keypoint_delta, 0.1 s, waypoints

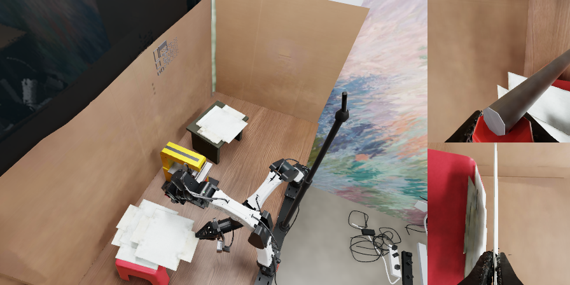R -66 1120 373, -94 0 -34, 1 -100 -2, 2. L -197 1032 534, -68 64 36, 57 77 -28, 29. Camera 1367, 0 79 61, 100 0 0

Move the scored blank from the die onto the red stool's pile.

R458505489500495501500504501 L500500500498497501503504499
